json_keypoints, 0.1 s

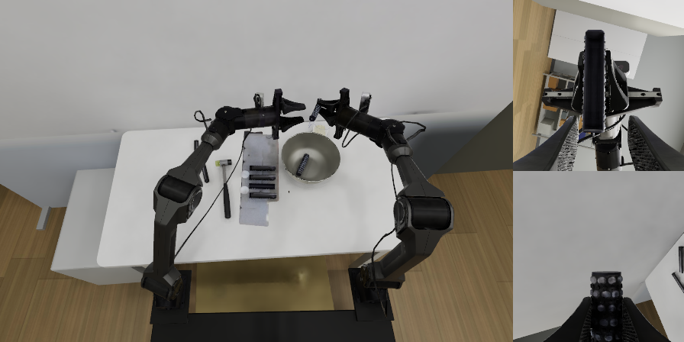R 473 -172 324, 70 68 -24, -29 -5 -96, 20. L 433 -101 343, 15 -99 -6, 24 -2 97, 39. Camera -131 38 1007, 49 -1 -87, -3 -100 -1
{"right": {"points": [389.6, -253.0, 352.8, 478.7, -170.8, 343.1, 467.3, -172.7, 304.7]}, "left": {"points": [414.2, 17.2, 350.6, 439.9, -101.8, 372.0, 425.7, -100.4, 314.5]}}

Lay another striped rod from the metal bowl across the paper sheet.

{"right": {"points": [384.9, -251.6, 358.4, 472.6, -168.4, 349.1, 463.5, -169.5, 316.0]}, "left": {"points": [417.9, 16.4, 348.8, 443.5, -102.7, 370.0, 429.1, -101.1, 312.0]}}
